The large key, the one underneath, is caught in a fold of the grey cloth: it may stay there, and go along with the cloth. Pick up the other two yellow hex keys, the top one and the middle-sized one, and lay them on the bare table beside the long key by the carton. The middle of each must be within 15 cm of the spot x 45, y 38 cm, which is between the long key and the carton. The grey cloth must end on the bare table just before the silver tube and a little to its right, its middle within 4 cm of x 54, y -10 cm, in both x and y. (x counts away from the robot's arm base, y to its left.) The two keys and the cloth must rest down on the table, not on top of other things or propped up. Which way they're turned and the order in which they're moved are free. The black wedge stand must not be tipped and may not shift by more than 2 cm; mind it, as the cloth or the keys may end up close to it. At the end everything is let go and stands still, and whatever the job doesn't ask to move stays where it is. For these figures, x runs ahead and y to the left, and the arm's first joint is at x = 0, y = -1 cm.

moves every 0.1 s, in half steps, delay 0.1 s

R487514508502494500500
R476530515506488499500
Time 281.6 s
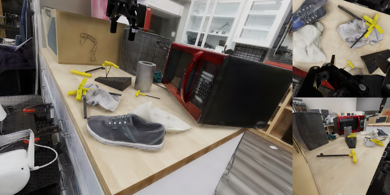C522 R479509388496599513424489564087e367427346

R452558533510474497490
R434578547517464494490
R411598562523456491484
R396608568527450488492
R388612569531448488485
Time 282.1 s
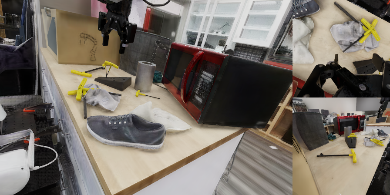C522 R471522394494598516414486549072e366427344

R384612570532448486492
R386612569532448484486
R386610571534448483492
R398598566532452484488
R409584560528458484494
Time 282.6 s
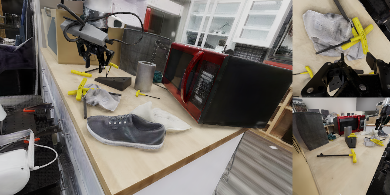C522 R450547407492595529402488513050e364430336

R431558545524468487494
R450538537521478489500
R473516524515486492500
R488500518513492494500
R496492513511496494500
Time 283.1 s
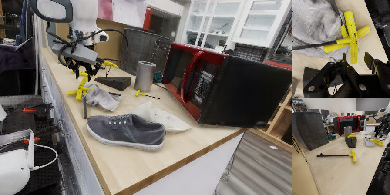C522 R441557412491593535400491498044e367431333

R500490512510498497500
R497490510510500497500
R497490510510500497500
R497492508508500497500
R497494506
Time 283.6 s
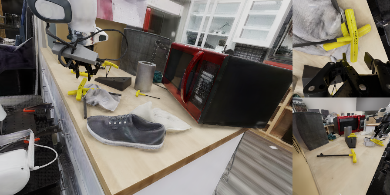C522 R441556413492592538400493497044e366431332

R497496504
hold
hold
hold
R502502498
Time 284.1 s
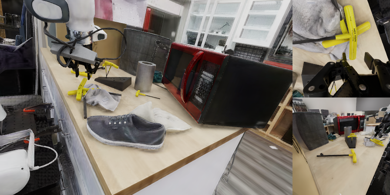C522 R440556414493592539400494497044e366432330

R502502498
R502502498
R502502498
R502502498
R502502498
R500516502
R499530504502500500500
R497540508
R497542508
R499538508
R501530508
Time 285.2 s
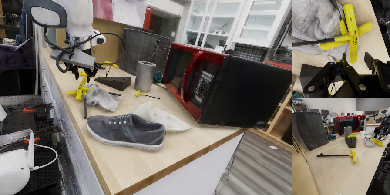C522 R439560415493591541400494497044e370431331

R503524506
R503520504
R504514501
R504508499
R504504499
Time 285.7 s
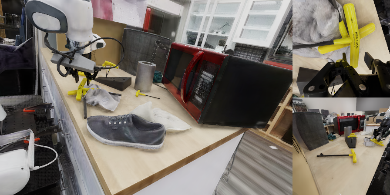C522 R439563416493591541400493497044e374430334

R504502499
R504502499498498500460
R504502499498500500460
R504502501498500500460
R504500501500500500468
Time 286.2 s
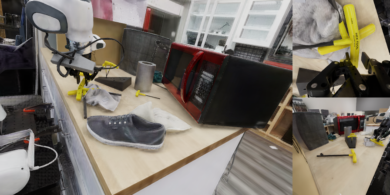C522 R439564416493591540400493497022e375430334

R504500501500500500477
R502500502500500500480
R502480502500500500481
R502460500500500500481
R495432505e426514473
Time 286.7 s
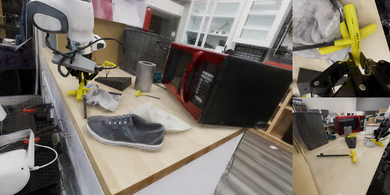C522 R440563417493591540400494497019e373430334

R489406508e402524458
R485408508
R482420504
R483446496
R485468490
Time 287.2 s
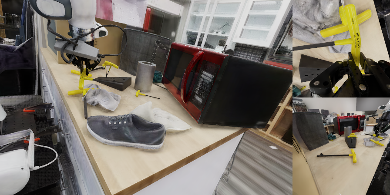C522 R439551421493591542400494495019e366431331

R488482485
R490490483494504503490
R489492481494504501490
R489492481494504501490
R492490485
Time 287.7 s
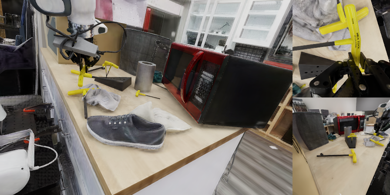C522 R438550420492591541400494495019e363432330

R493492491
R494496497
R494500499
R496504501
hold
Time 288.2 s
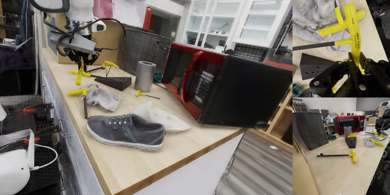C522 R437548419493591540400494497019e360434328

hold
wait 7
R482498500498496498490
R462496501495490495490
R418492507489482489490
R383484515483474492490
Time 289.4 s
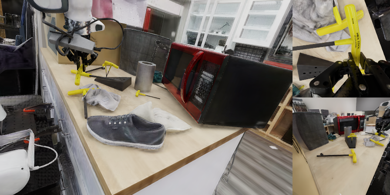C522 R433549419493593537400495492019e354435330

R402484509491482489490e237566678
R390488525492478485490e189626700
R380496538491470479490e198662661
R364510570485462476490e257652617
R346518601480454474490e318630574
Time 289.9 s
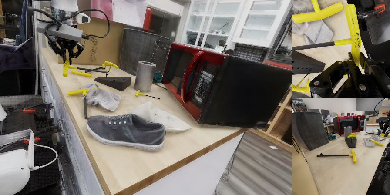C522 R416546425492596528402498481019e331441342

R346526633477450475490e387584559
R353528656477448477490e448536561
R373528672480454484490
R392526678483462496490
R417528684486470504490
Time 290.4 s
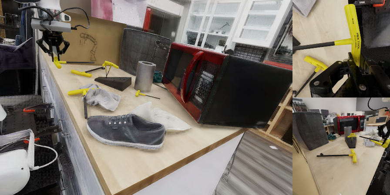C522 R392551447506599510413510453019e316450357

R432532692489472508490
R440542689487472510490
R439548683485472510490e606452674
R443554653491478509490e588474646
R448556624497484510490
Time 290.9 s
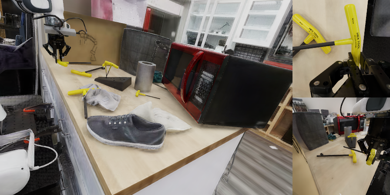C522 R383561473507600499422505438019e323446379

R461548584501492510490
R473544552503496506490
R480532535504498503490
R482524529507500505490
R484514528507500505490
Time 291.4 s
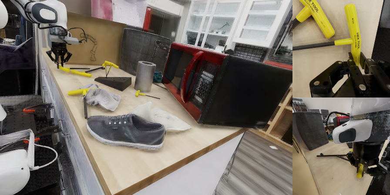C522 R379572483505600496425501434019e329447394

R486510530509500505490
R486502530509500505490
R488498530509500505490
R488496528509500505524
R488496528509500505524
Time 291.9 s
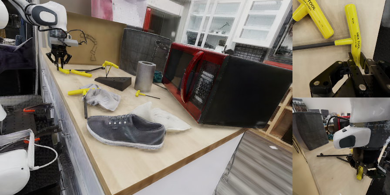C522 R379574483505600496424501435019e329447395

R488496528507498505524
R487496526507498505516
R489496522506498503507
R494498515
R497498506
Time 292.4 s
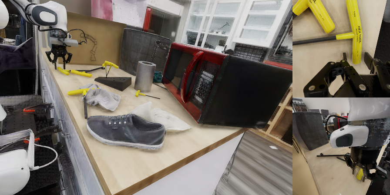C522 R378573486503600499424502435043e329447396

hold
hold
hold
hold
R502478498
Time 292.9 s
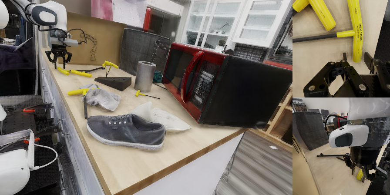C522 R377573486503600500425502434043e329446394

R502454498
R513410488
R521374473
R552384435495510505500
R582412401495522507500
R610454369493530507500
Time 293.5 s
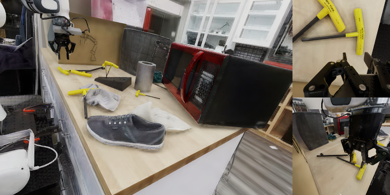C522 R385556486505600503424506435043e330443388

R624484353491530507500
R627498348489526508500e538466465
R626502350491524507500e541470474
R624502357491522507500
R625504365493520509500
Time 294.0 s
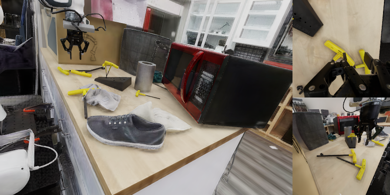C522 R412549464503600503413504450043e335438383

R633506374493520507500
R641508379493522507500
R649510390493524507500e615460517
R652514399495524509500e642456510
R657518421495526511500
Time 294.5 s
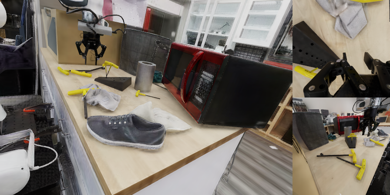C522 R444548441503600500406503466043e350433385

R662520440498528512500
R666526470500534512500
R647530497502534514500
R613524519508528513500e757496349
R613524548514530512500e772536317
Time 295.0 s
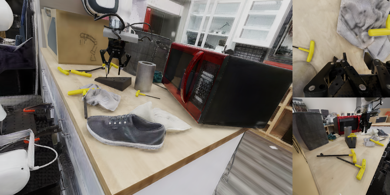C522 R472550429502600493402500481043e379429383

R583524548513524510500
R596548552510528513500
R589576533504522516500
R595594520498516514500
R571596507496510513500
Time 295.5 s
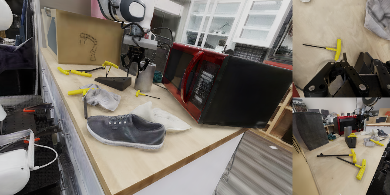C522 R496553435500600502400500495043e414436361

R548588498493506511500
R520564497491504509500
R501542496489504506500
R492528497486502504500
R487522494486502502500
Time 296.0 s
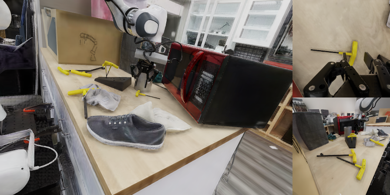C522 R504562436496600505400497497043e428445358

R485522492486502502500
R484524488486502502500
R487522490488502502500
R491516495492502501500
R496510497
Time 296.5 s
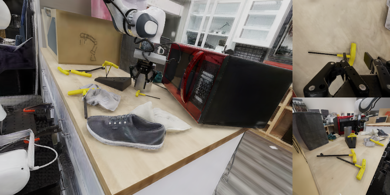C522 R502564435496600499400496497043e429446360

R500504498
hold
hold
hold
hold
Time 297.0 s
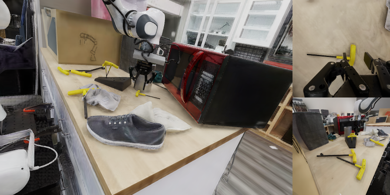C522 R502565435496600498400496498043e429446360

hold
R496518499503498496488
R496536499503498490488
R494548499505498489491
R490554499505500491500
R490548501503500496500
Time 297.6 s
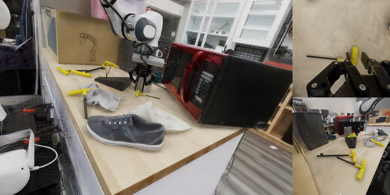C522 R502568434499600498400499497031e430447360

R495538505
R497526506
R499520508503500496500
R499512506505500495500
R501508506505500495500
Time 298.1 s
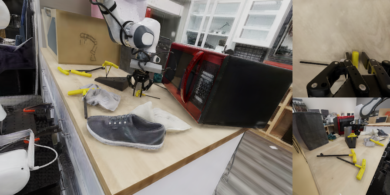C522 R501574434499600498400499497031e432449360

R499506506503500496500
R499506504
R497506504503500496469
R497506504503502496469
R494506503504502497472
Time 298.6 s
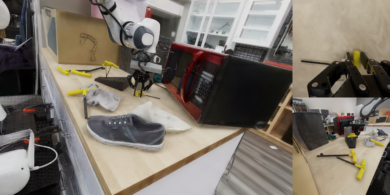C522 R502574435500600499400500497018e432449360

R492506499502500500481
R490506497500500500485
R490506497500500500485
R490486497500500500485
R490466497
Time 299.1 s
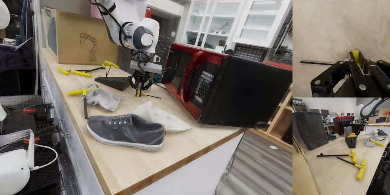C522 R502574435501600500400501497014e431448360

R483434494
R481402490
R480398483
R479406475
R480434474494496503490e443456510
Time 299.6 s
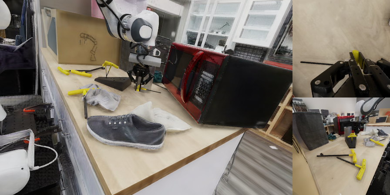C522 R501565436503600502400503499014e427444359

R483456478495496505490e459468509
R487470481497494504490
R492476485497494504490
R494478487499496504490
R496478488499496504490
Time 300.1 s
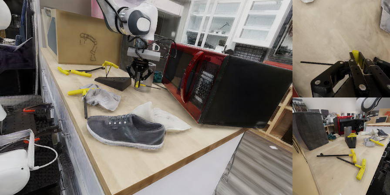C522 R499562434502600501400502499014e422440360

R499478490
R501482492
R500488498
R500494502
R501500504
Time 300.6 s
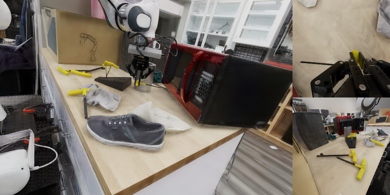C522 R499559433501600499400501497014e420439361

R501502504
R501502504
R501502504
R501504504
R501504504
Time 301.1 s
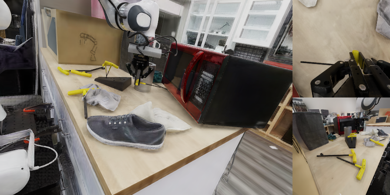C522 R498559433501600499400501497014e420439361

R501504504
R501504504
R501504504
R503502504
R503502504
R504500503
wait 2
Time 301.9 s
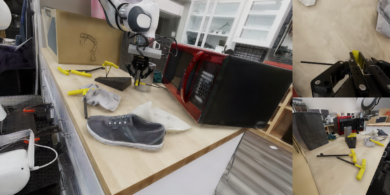C522 R498559433501600500400501497014e420439360

hold
hold
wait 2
R480492501498496500490
R460484503
R420468504498490500490
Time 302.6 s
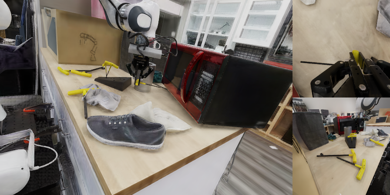C522 R497558435500600501400500496014e418438361

R387456501498486500490
R358446492496482497490
R357446483489482493490
R391468466484488486490
R396476457477486479490
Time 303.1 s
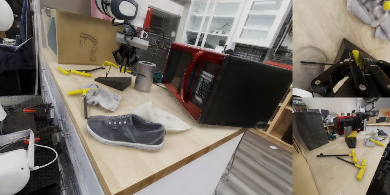C522 R472549445489599510402491485014e398431368

R390466462477484475490
R373454486481482476490
R365446504487480476490
R361454520491478479490
R361464528496478482490e324534483
